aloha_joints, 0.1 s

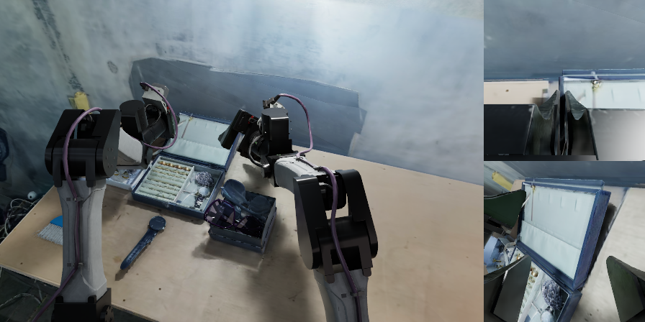R joints 30 140 103 17 -17 34, 537 163 94, 63 70 -33, 43 -67 -61, 87. L joints 20 135 75 52 22 0, 593 377 73, 99 -4 -11, -3 -100 4, 6. Camera -85 -79 717, 65 24 -72, 34 -94 0
[0.345, 2.352, 1.317, 0.914, 0.382, -0.001, 0.07, 0.527, 2.451, 1.806, 0.293, -0.290, 0.599, 1.00]

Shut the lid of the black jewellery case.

[0.343, 2.315, 1.307, 0.974, 0.396, -0.008, 0.02, 0.527, 2.451, 1.806, 0.293, -0.290, 0.599, 1.00]
